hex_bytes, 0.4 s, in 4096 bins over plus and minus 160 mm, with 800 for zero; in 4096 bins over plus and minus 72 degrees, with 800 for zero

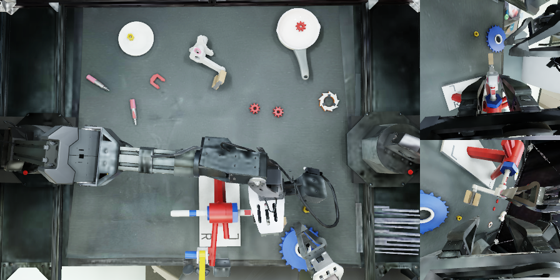R 193 665 -167, -40 63 66, -34 -77 53, 60. L 120 677 -122, 24 85 -47, 2 -49 -87, 28. Camera 832, -1 100 6, 100 1 0

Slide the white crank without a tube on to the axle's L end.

7FE8057FD8008008000007BF7F67E97FC7F980EFFF
